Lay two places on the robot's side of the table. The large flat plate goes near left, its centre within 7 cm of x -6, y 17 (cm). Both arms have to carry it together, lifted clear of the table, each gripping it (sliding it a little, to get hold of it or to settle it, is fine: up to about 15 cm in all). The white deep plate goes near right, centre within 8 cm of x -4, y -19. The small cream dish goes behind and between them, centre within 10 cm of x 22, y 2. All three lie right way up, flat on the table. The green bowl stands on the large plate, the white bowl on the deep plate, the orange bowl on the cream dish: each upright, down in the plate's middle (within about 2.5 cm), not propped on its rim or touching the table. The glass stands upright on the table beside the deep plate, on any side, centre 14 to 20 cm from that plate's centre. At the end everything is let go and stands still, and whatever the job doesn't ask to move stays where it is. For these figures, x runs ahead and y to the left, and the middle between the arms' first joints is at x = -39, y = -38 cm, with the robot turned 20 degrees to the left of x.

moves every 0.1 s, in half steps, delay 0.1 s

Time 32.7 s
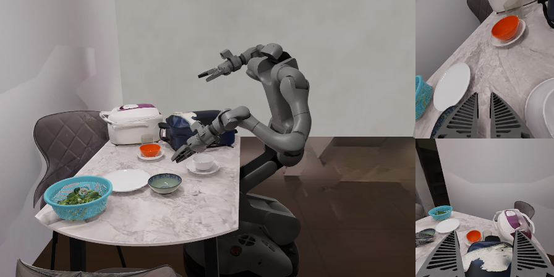C520 R486596784414537465464505593119e606621834 L454672669424563512554551567027e590634625

L521512461498488499500
L520512465498490499500
L516506457497488501500e529514515
L519508456497488501500e530516518
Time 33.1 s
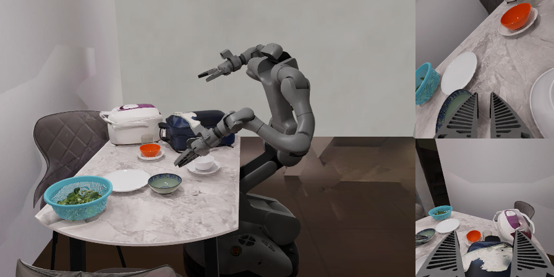C520 R486596784414537465464505593119e606621834 L458673659422563504546553571027e596635626

L514510484503494499500
L510506485500496500500
L507504481499496502500
L506504479499496502500
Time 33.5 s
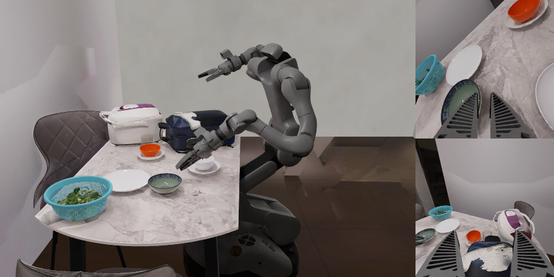C520 R486596784414537465464505593119e606621834 L460675654422563500543553573027e600637628

L506504485
L505504487500496500500
L504504489e505510510
L505504487
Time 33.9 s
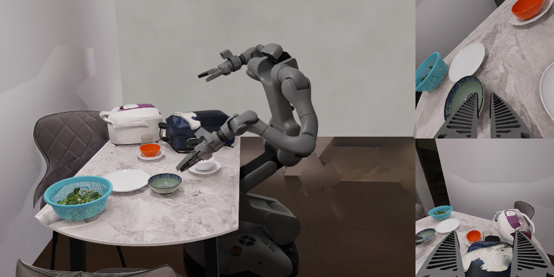C520 R486596784414537465464505593119e606621834 L461675651422562498540553574027e603637629

L506504489500498500500
L504504489
L503502493
L501500496
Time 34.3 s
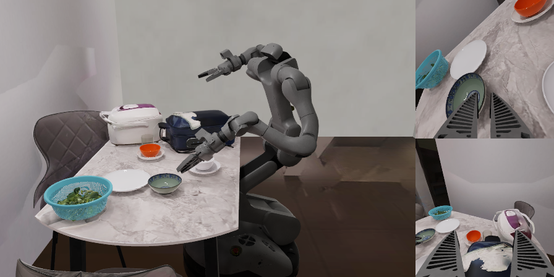C520 R486596784414537465464505593119e606621834 L461675648422562497539553575027e604638630

Le497508507
Le497508507
hold
hold
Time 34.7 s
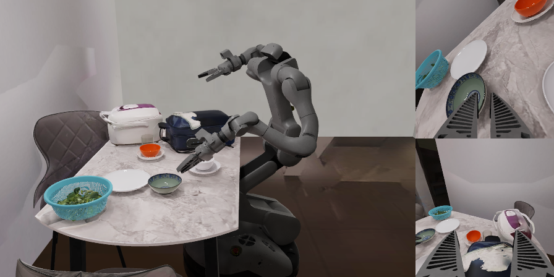C520 R486596784414537465464505593119e606621834 L461675648422562497539553575027e604639631

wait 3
L490510498498498499500
L482518497
L472522494
L467522496500498500500
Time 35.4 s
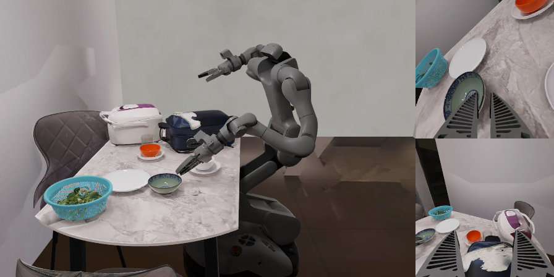C520 R486596784414537465464505593119e606621834 L459678648422563496539554575027e602640631

L466524500
L465518497
L475512499
L485508501
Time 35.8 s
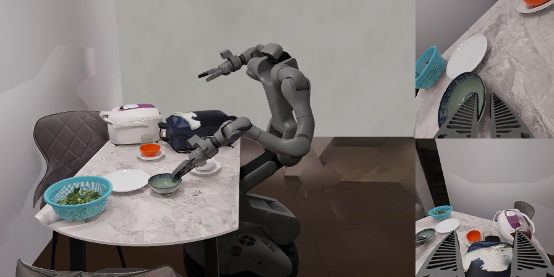C520 R486596784414537465464505593119e606621834 L454683647422563495539554575027e598641633

L491502501500500500473
L495500502500500500473
L497498501500500500491
hold
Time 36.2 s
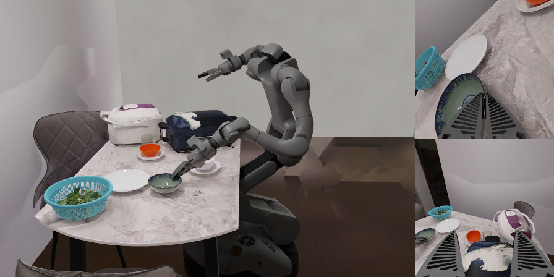C520 R486596784414537465464505593119e606621834 L452684647422563495539554575004e597642633

hold
hold
L497490501
L495482502
L490464505
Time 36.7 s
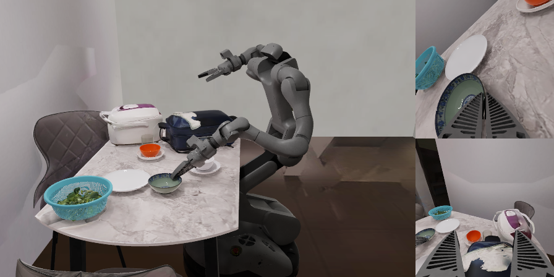C520 R486596784414537465464505593119e606621834 L452684648423563496539553575004e596641633

L486452503e472496496
L485450501e473498498
L486458503
L492476504
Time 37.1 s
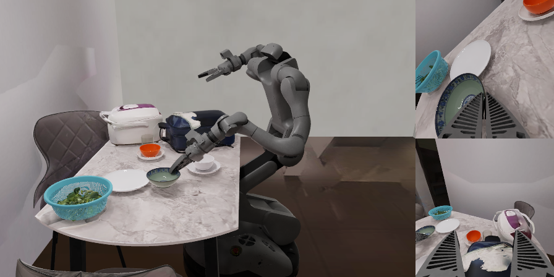C520 R486596784414537465464505593119e606621834 L450676649423563496539553575004e591641632

L494486498
L499496497
hold
hold
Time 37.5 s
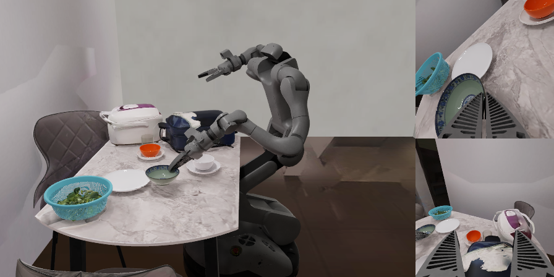C520 R486596784414537465464505593119e606621834 L449674649422563496539553575004e589640632

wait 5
L489496502500504500496
L476490506500508500496
L457486512500518500496
L444482513500522500496
L436482510499526502496
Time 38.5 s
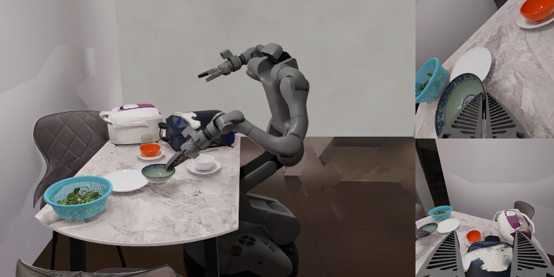C520 R486596784414537465464505593119e606621834 L444673651423563502545553572004e586638630

L432484511499530502496
L433490509499532502496
L431490506499532502496
L431496506499532502496
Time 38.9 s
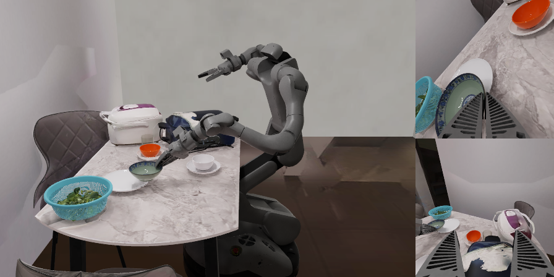C520 R486596784414537465464505593119e606621834 L432672654425563518559553561004e578632626

L431498506499532502496
L434502505501528503496
L440502505501524503496
L457500507502516501496
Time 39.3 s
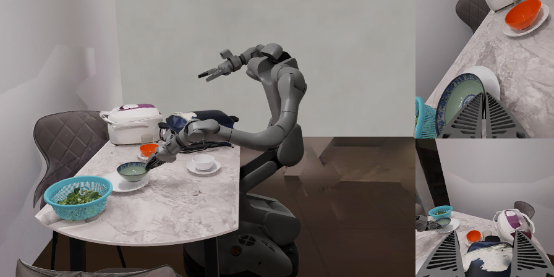C520 R486596784414537465464505593119e606621834 L421675656430564533570553547004e566625624

L467500507502512501496
L474506507501512503496
L478510507501510503496
L479504505501508503496
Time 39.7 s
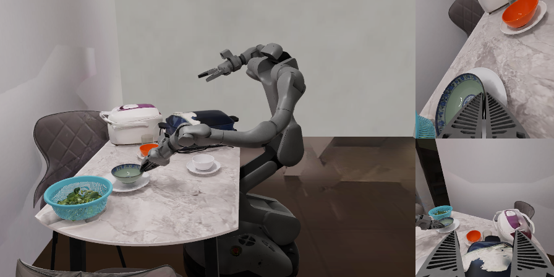C520 R486596784414537465464505593119e606621834 L416678656433564539574553540004e558620625

L485498507
L489496507
L493502506
L493506506502502501496
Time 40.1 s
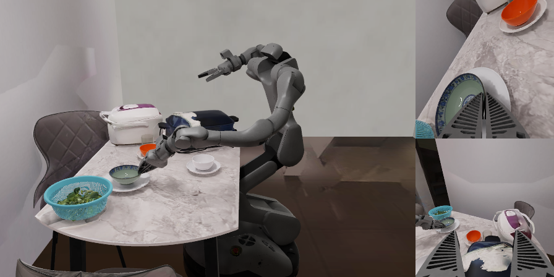C520 R486596784414537465464505593119e606621834 L414680656434564540575554538004e555618626

L493506506
L494502504502504501496
L496500505
L496496505503502503518
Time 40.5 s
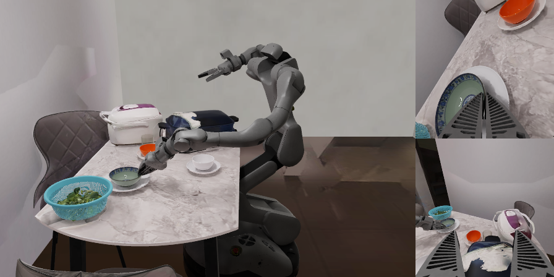C520 R486596784414537465464505593119e606621834 L413682656435564541576553537004e553618627

L497494507504500501518
L498496506502500501515
L499500504
L500500504
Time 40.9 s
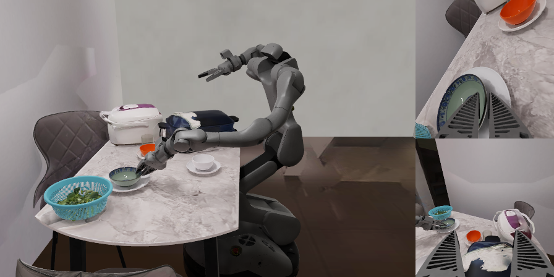C520 R486596784414537465464505593119e606621834 L413682656435563542576554537020e553617627

hold
L499498504
hold
hold
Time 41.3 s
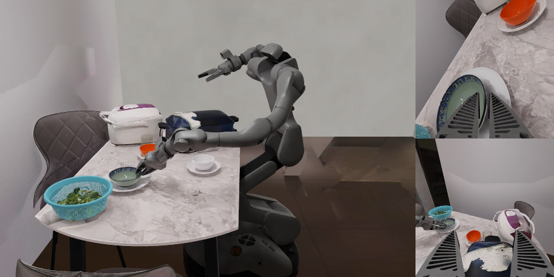C520 R486596784414537465464505593119e606621834 L413682657435563542576554538021e553618627

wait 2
L508490495
L517482489
L530474477
L538470473498498499500
L538470472485500507500
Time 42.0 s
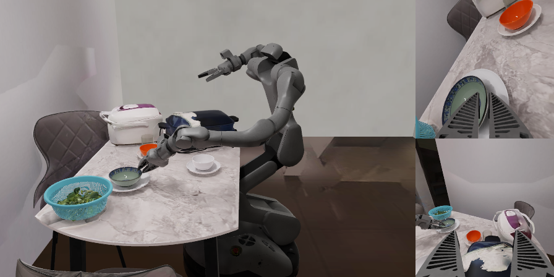C520 R486596784414537465464505593119e606621834 L416676655434562542575554537021e558618624

L538472473473504515500
L538490472470504519496
L542506469470502519500
L541522470470504519500
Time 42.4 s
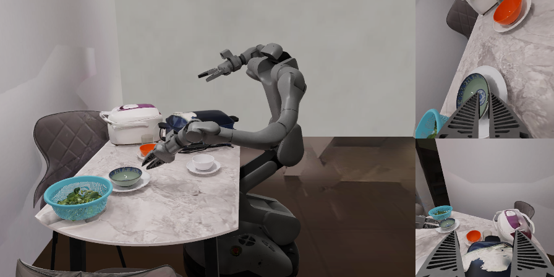C520 R486596784414537465464505593119e606621834 L423671651428561534569568525019e570620620

L538528473470504519500
L534534478470504517500
L530534483475504514500
L523528489481504510500
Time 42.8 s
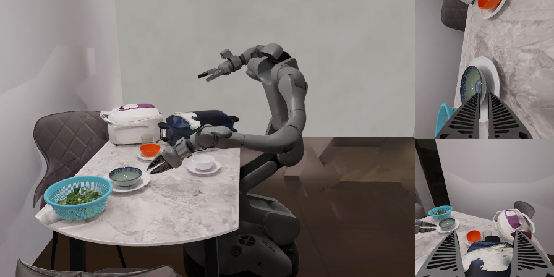C520 R486596784414537465464505593119e606621834 L429675647421556523559580508017e581622618

L516526491486502508500
L511520493489502507500
L510520495490502505500
L507514494492500505500
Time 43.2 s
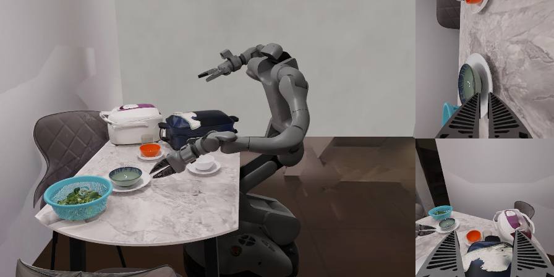C520 R486596784414537465464505593119e606621834 L432680645418554520555584500017e586623617

L506512496492500504500
L507514494492500504500
L503512491494500504500
L505512491494500504500
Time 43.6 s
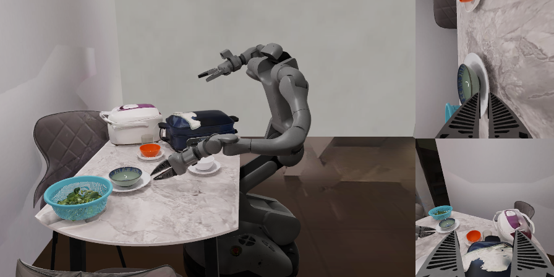C520 R486596784414537465464505593119e606621834 L433682645416552518552585495017e588624618

L505508493
L503506497
hold
hold
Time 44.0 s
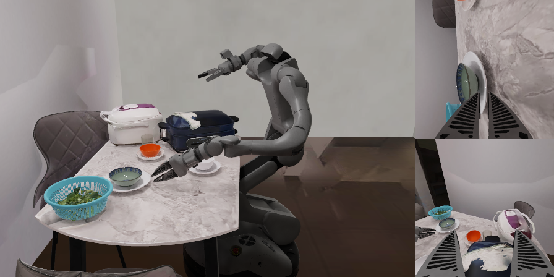C520 R486596784414537465464505593119e606621834 L433683645416551517551586494017e588624618

R498500499e497500501
R494500498502498501500e489502507
R488498493503494503500e477506515
R477496493504490506500e464508521
R471494487506488507500e452510527
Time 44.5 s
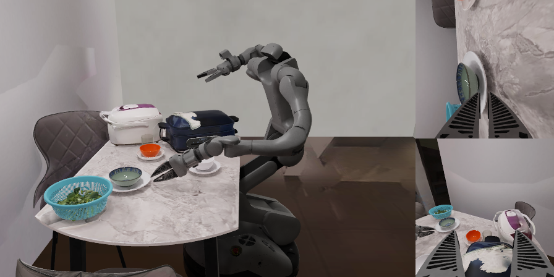C520 R484597783415537463461503592119e603622836 L433683644416551517551586493017e588624618

R465494480508486507500e441508533
R458494476509484510500e432508534
R455496466511482511500e424508531
R451498458514480509500e417502533
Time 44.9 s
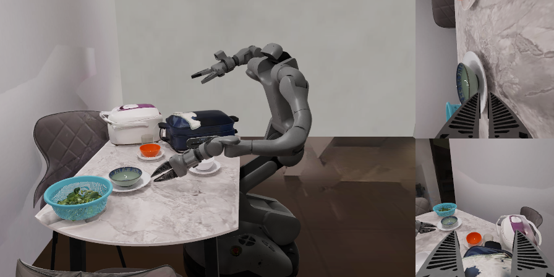C520 R477597780417536457453496588119e591623841 L433683644416551517551586493017e588624618

R445502452515478510500e409496532
R444508443519478511500e407496527
R447512435522478510500e405490524
R447518429524478511500e403484519
